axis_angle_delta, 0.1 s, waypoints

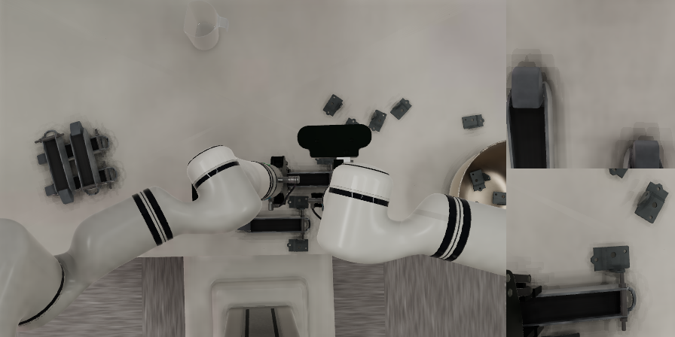R 253 -136 65, -5 -17 -98, 0 -99 17, 12. L 291 -47 22, 1 -31 -95, 100 0 0, 30. Camera 295 20 720, 3 0 -100, -2 -100 0

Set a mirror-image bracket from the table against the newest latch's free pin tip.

right position: -0.7 0.3 -0.8; rotation: 0.38 0.61 0.70 0.2; gripper: 0.8
left position: 0.0 0.0 0.0; rotation: 0.97 0.25 -0.05 0.1; gripper: 0.0
